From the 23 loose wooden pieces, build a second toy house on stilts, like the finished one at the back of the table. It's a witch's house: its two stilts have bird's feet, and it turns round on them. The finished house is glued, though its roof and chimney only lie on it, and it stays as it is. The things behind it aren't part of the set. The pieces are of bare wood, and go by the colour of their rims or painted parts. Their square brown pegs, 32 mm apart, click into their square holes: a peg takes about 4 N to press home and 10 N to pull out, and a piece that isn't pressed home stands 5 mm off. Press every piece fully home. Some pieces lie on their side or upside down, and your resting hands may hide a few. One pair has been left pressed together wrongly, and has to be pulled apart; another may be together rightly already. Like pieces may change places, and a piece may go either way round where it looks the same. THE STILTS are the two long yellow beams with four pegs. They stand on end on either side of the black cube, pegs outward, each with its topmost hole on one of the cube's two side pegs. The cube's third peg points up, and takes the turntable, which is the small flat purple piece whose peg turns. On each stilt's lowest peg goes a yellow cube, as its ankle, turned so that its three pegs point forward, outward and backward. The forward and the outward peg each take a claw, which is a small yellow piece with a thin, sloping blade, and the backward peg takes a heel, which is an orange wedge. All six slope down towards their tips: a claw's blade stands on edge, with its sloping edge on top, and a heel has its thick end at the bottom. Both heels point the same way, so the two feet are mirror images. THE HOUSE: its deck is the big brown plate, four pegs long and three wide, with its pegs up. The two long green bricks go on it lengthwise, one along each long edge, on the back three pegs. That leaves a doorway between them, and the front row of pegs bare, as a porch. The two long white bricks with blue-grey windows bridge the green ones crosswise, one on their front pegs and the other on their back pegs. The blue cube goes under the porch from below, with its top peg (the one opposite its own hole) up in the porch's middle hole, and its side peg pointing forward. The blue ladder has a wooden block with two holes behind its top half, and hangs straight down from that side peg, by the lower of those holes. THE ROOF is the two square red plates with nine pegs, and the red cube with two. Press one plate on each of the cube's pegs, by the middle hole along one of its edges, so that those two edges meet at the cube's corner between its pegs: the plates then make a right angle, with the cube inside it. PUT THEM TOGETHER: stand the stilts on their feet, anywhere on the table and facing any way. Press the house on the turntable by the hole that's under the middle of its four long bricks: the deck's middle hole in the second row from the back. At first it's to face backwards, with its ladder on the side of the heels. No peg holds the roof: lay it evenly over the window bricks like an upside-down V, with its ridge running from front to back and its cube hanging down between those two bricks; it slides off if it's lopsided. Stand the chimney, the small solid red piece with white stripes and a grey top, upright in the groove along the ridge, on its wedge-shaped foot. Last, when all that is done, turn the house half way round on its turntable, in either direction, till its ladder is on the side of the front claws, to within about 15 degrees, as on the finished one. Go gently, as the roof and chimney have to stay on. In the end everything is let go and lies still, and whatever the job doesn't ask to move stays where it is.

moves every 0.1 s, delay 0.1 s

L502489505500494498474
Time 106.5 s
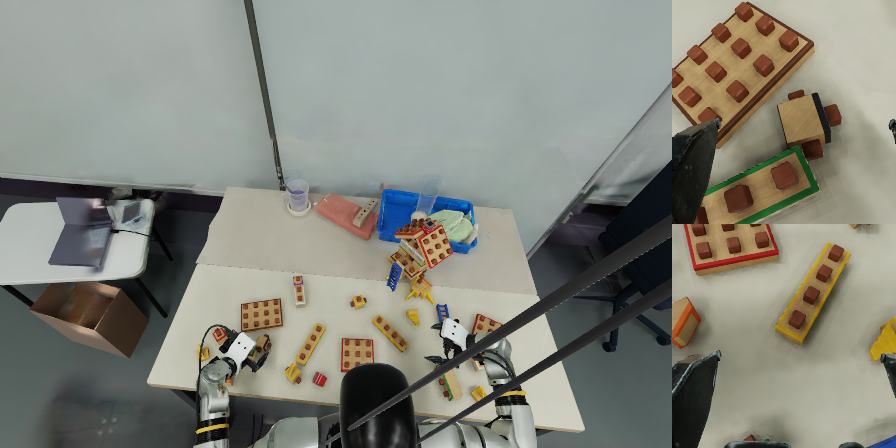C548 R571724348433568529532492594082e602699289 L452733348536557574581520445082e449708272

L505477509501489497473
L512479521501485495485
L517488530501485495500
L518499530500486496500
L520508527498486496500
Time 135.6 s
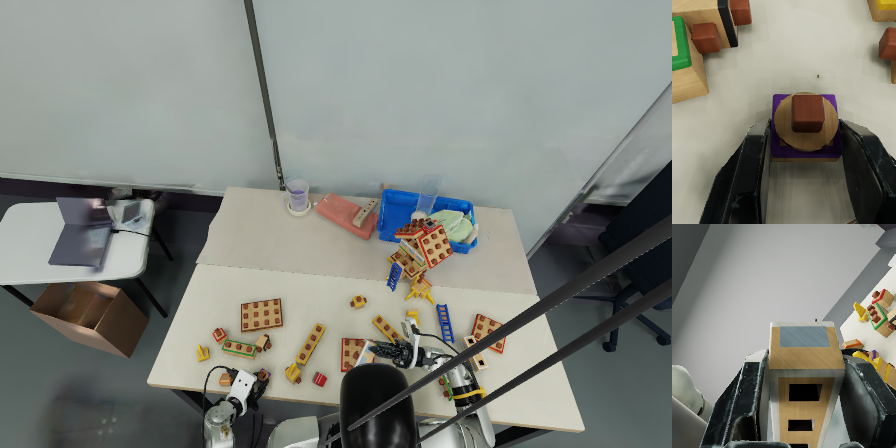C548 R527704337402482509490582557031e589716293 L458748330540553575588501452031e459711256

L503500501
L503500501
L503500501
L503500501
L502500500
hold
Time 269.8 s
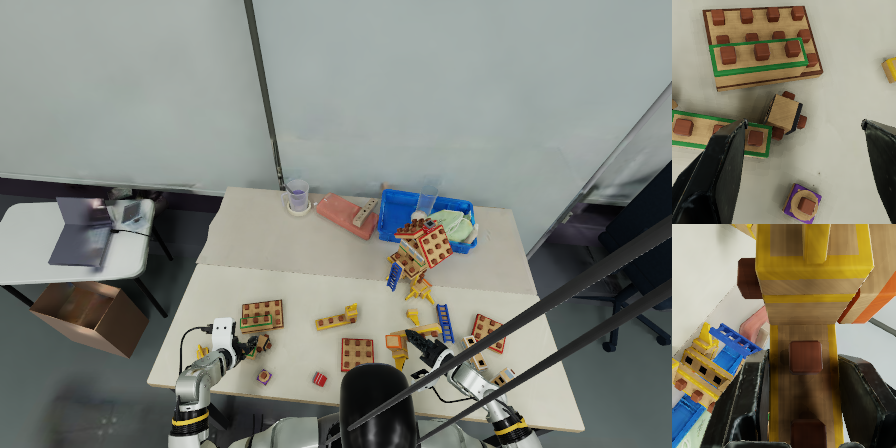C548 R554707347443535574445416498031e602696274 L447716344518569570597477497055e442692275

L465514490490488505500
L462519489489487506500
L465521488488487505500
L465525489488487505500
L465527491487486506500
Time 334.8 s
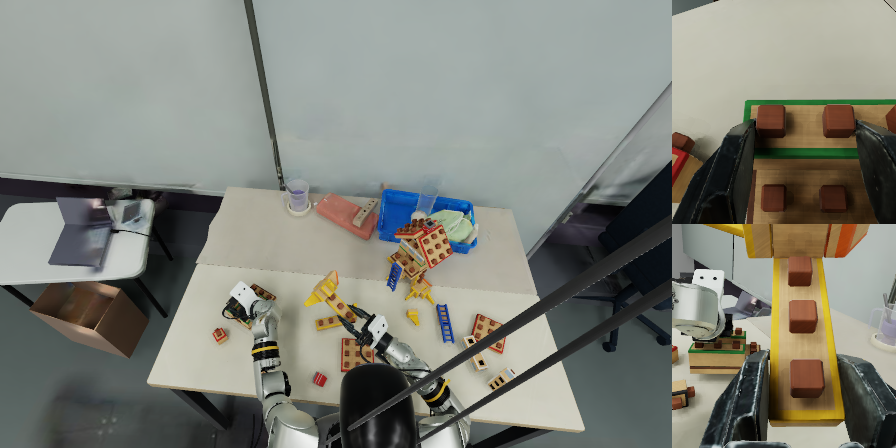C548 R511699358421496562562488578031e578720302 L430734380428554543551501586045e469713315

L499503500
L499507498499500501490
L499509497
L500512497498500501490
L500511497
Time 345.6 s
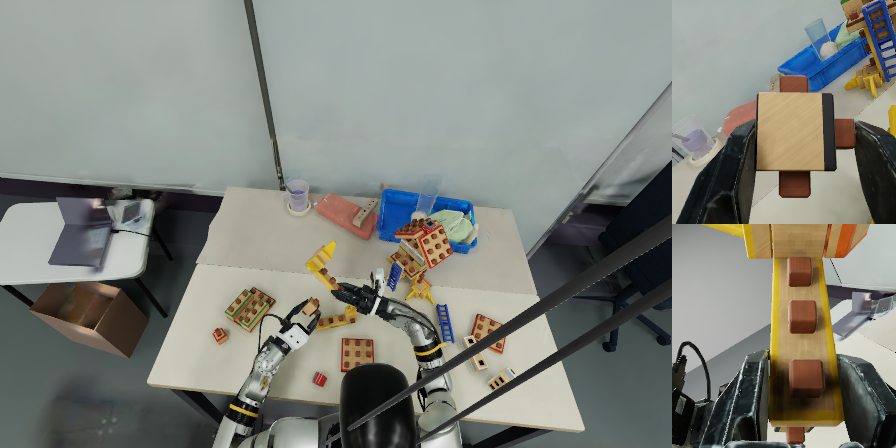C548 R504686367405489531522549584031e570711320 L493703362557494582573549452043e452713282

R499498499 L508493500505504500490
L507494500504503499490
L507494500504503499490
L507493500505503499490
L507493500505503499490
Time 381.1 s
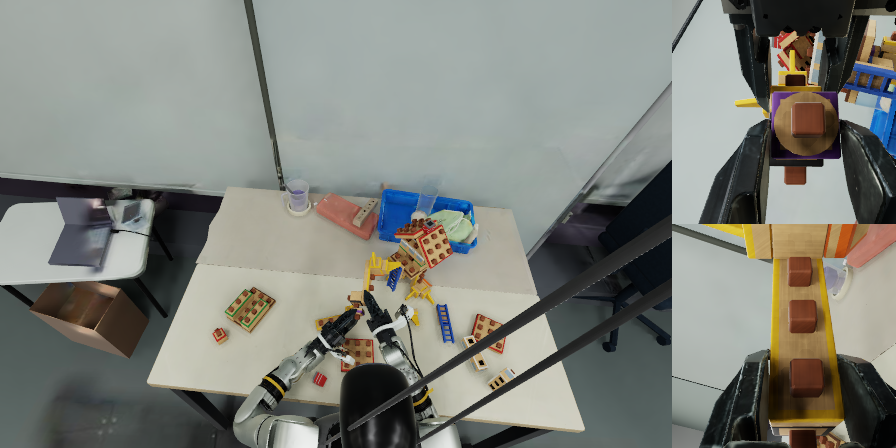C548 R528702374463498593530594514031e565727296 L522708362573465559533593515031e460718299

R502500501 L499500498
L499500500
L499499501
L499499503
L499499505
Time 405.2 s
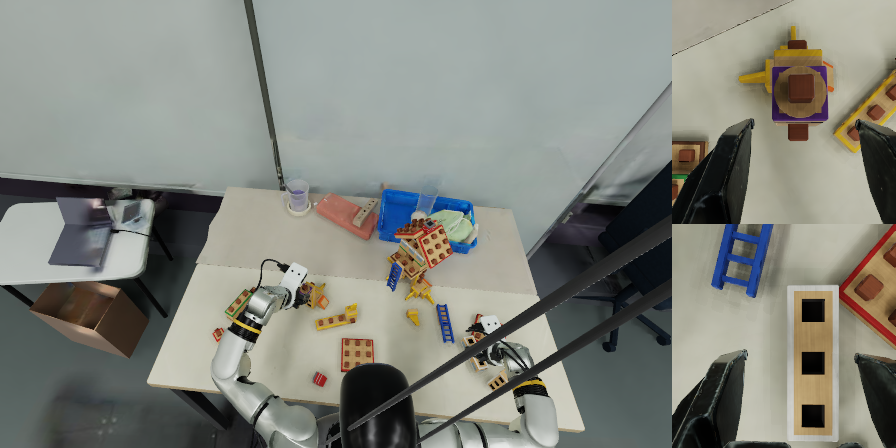C548 R608736350487589544597503523055e605683289 L482713378531577557587502450049e452680316

R505492505503501499500
R505493504
R504495503
R503497501
R501498501
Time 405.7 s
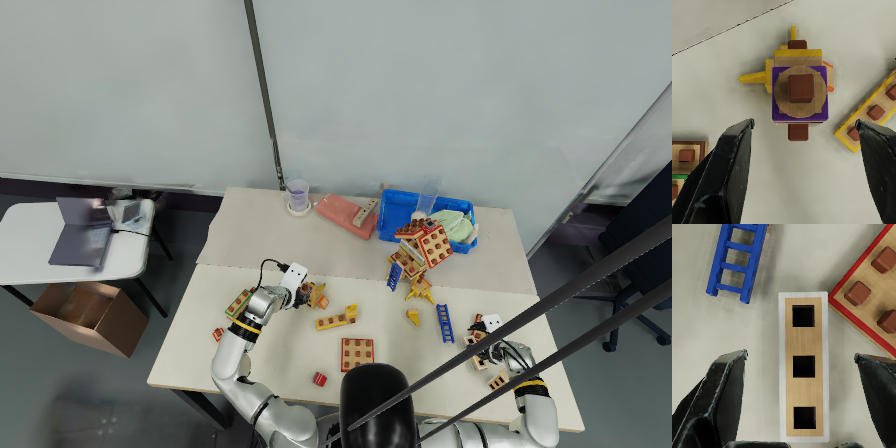C548 R609734351488588546598502522055e605683289 L482713378531577557587502450049e452680316

hold
hold
hold
R500508505500500500492
R500515509500500500492
R499522510499500500495
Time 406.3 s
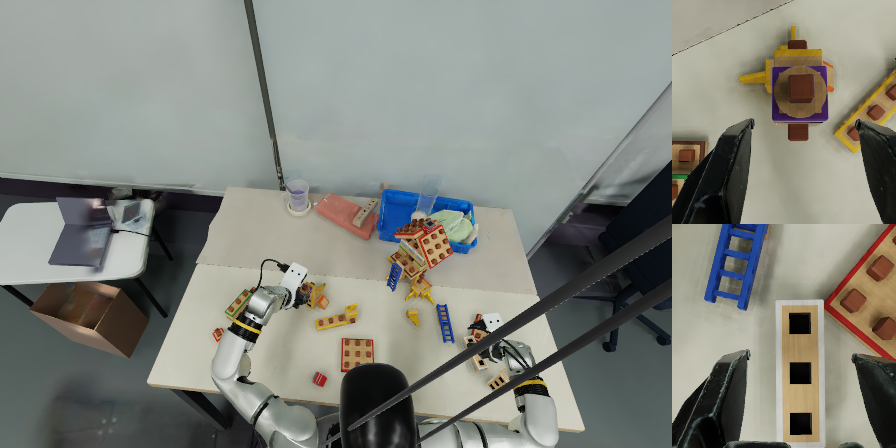C548 R609734353488587548598502522050e604683289 L482713378531577557587502450049e452680316

R500523506
R500521504
R500514502
R499511502
R498510502
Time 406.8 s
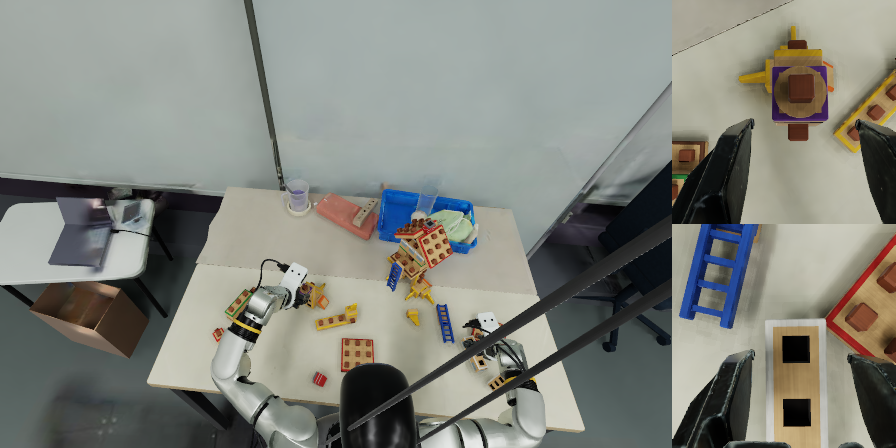C548 R609741356488587547598501521048e603689294 L482713378531577557587502450049e452680316

R497510503
R497509502
R497508504
R498509504
R498507502
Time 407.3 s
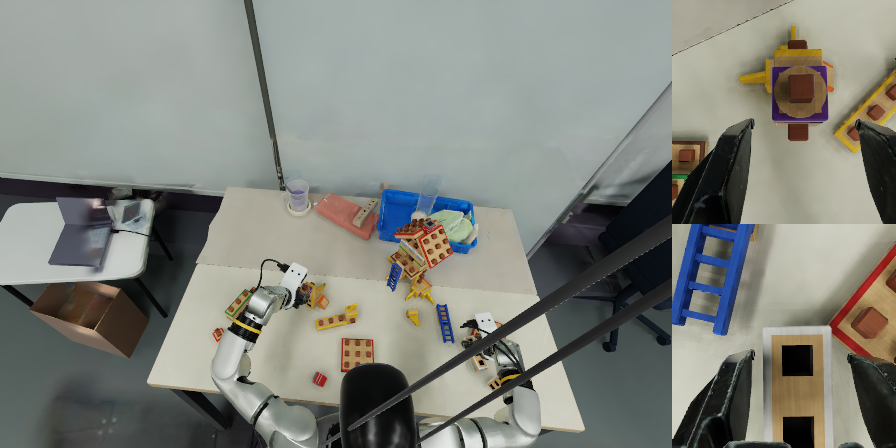C548 R609744358488587547598501521048e602691295 L482713378531577557587502450049e452680316

R498505500
R497503500
R497503500499499501460
R497503500499499501460
R497502500499499500467
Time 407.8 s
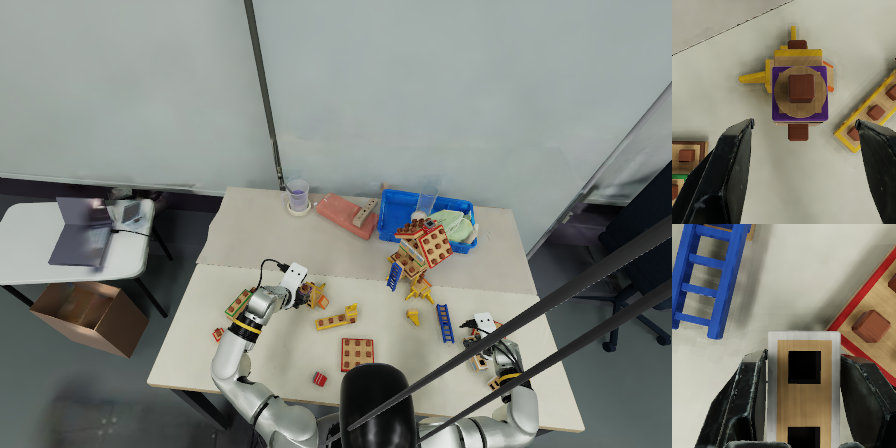C548 R609745358489587547598501521033e602692296 L482713378531577557587502450049e452680316

R497502500500500500470
R497502500500500501470
R497502500499500501470
R498502499
R499502498
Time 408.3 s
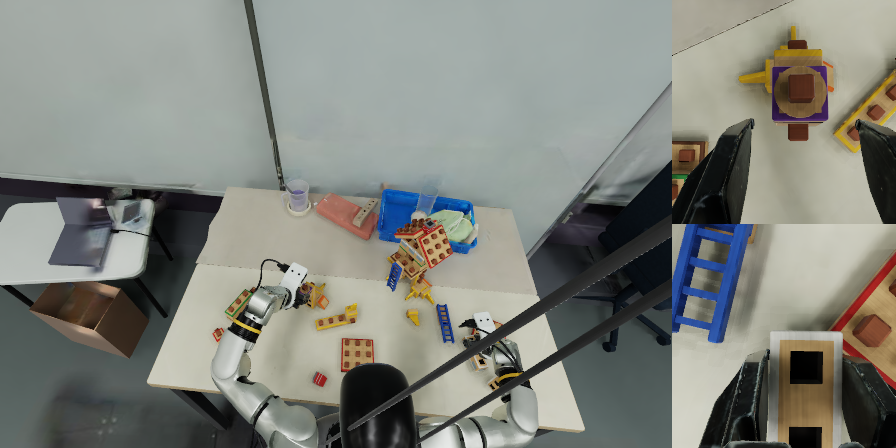C548 R609745359489587547598501522032e602692296 L482713378531577557587502450049e452680316

R499502498
R499502499
R500502498
R500501498
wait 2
R498489499500499501490 L506499492500502493500
R496478499 L512498483500503485500
R483472498502495508490 L519497476500504479500
R472468500506491514490 L525492477502505476500
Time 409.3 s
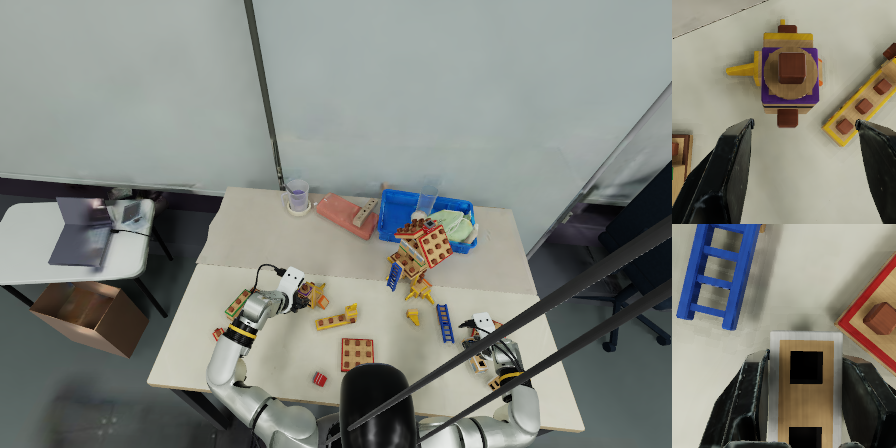C548 R607743356486589544597504523031e602691295 L483714374538574555586493450049e449682312

R464472499507488519490 L525491477502504476500
R460472500508488520490 L524490477502504476500
R459471502509489520490 L525488476503505475500
R460471500509491520490 L523489476502505476500
R460471501509492521490 L523488477503504476500e494517477
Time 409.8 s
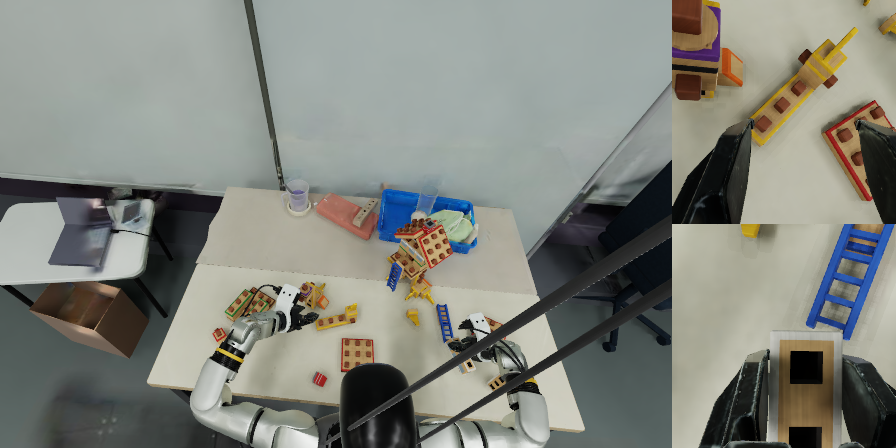C548 R591736353456579543588530536031e604688291 L491715363562558553577465447049e444686301

R460471500509492521490 L522488477503504476500e496521478
R460471501510493522490 L520486477503503476500
R460472499509494522490 L519486477503504477500
R460471500510496523490 L520487477503504476500
R461472498509497523490 L520490476502504476500
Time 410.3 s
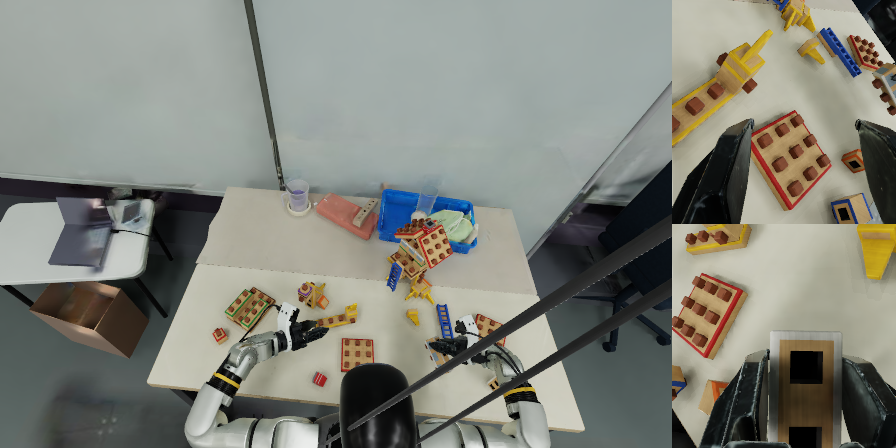C548 R574728350429556543571553546031e604692287 L499713352580533550558441444049e443694291

R462472498509498523490 L518492475502503477500e509531477
R462471499509498522490 L517493475502503478500e512532476
R462473498508499522490 L517495474502503478500
R463473497508500523490 L517496473502504480500
R464474496508501523490 L517497472501504479500
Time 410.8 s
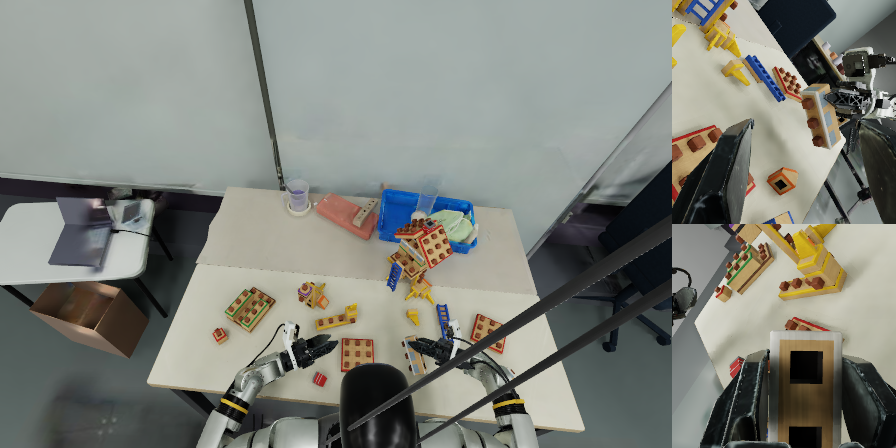C548 R557719347414525544547571552031e601701284 L507710343588501547532426441049e447706281

R464474496508502523490 L519498470500505479500
R464475495507502522490 L518499472500505480500
R463476494505503523490 L517499473500504481500
R464477494505503523490 L512499481499503488500
R466478494505504521490 L507501489499502495500
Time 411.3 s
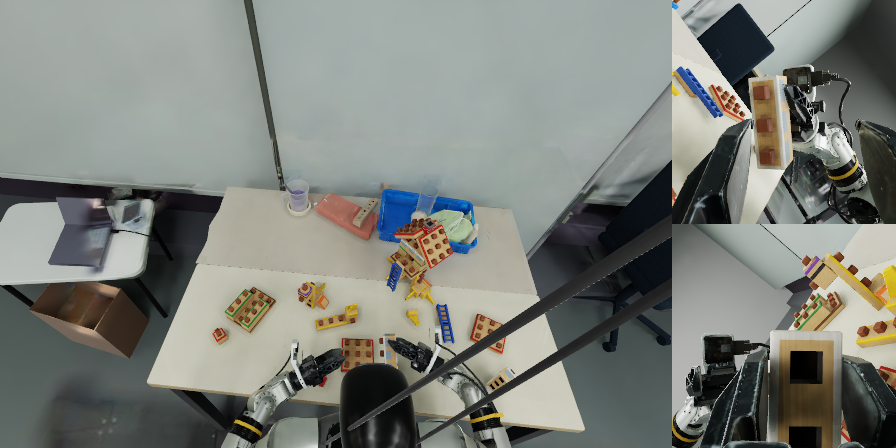C548 R541711345413491548523579556031e593713280 L513709333586474544507421439049e454714274

R477484496504503514490 L504500493499502498500
R480487495504502511490 L503500493
R482489496503502510490 L503500494
R481488495503502511490 L503501494
R484490496503502509490 L503500495
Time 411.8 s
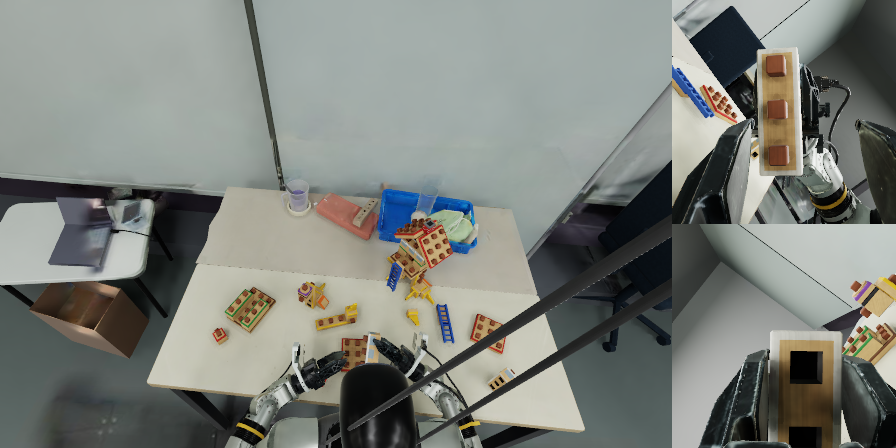C548 R531706343419471551507581559031e584721277 L513709332586472543505421439049e455715272

R489492496502502506490 L502499497
R491493497502502505490 L501499498
R491493497502501505490
R490492497502501506490
R490492496502501506490
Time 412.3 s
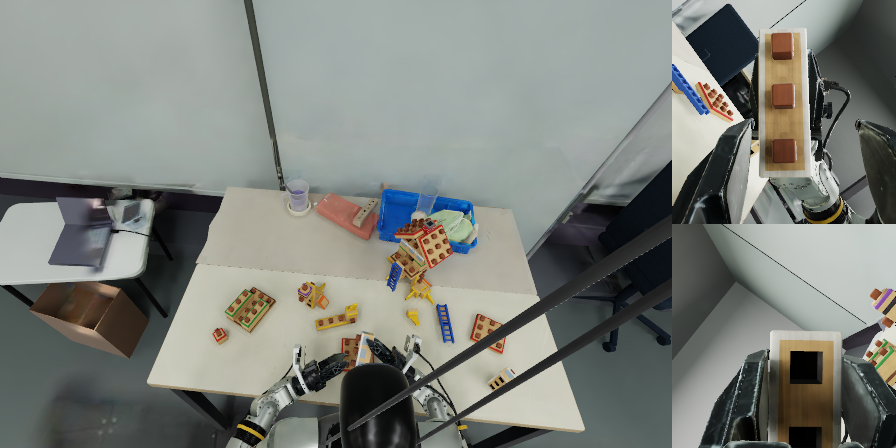C548 R526704343424463553502580559031e578725275 L514709331586472543504420440049e455715272

R491492496502501506490
R492493496502501505490
R494494497502500503490
R497494497
R498494497
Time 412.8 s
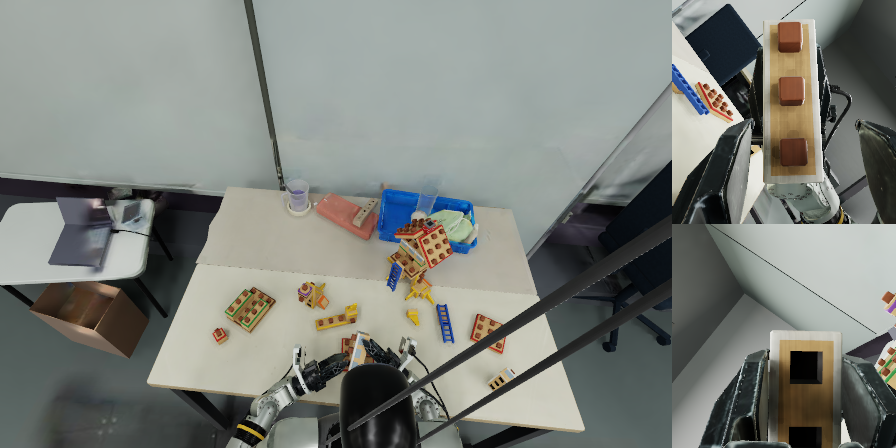C548 R524703342427459554499580560031e574726274 L514709331586472543504420440049e455715272

R498494497
R498494497
R499496498
R499498499
hold
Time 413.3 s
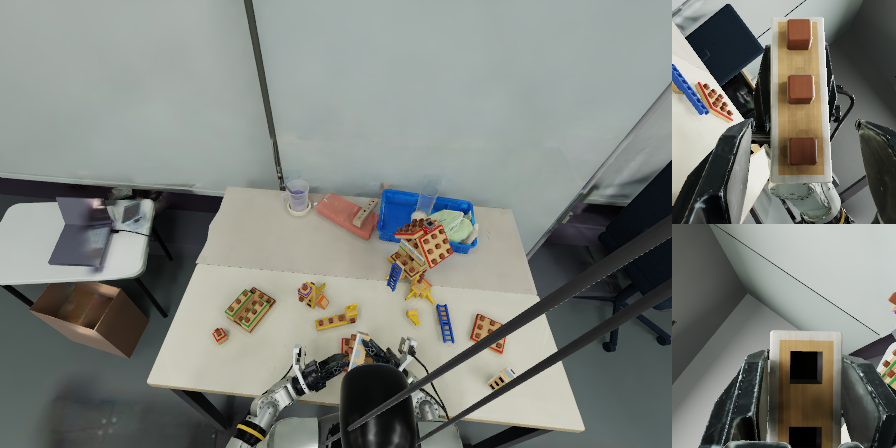C548 R523702341427457553498579561031e574726274 L514709331586472543504420440049e455715272

hold
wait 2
L508499503499499499500
L514499505
L516499506499499498500
L514499505
